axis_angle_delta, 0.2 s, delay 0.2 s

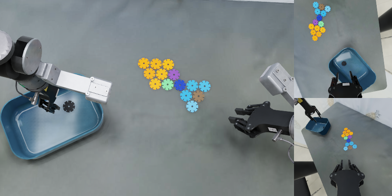R 337 -215 119, 26 59 -76, 74 -63 -23, 21. L 377 206 98, 2 -4 -100, -98 22 -3, 47. Camera 173 5 848, 26 -1 -96, 3 -100 2

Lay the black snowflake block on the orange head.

right position: -0.1 0.1 0.0; rotation: 0.95 0.31 -0.05 0.2; gripper: 2.0
left position: -0.3 -0.5 -0.3; rotation: 0.51 0.29 -0.81 4.1; gripper: 4.6
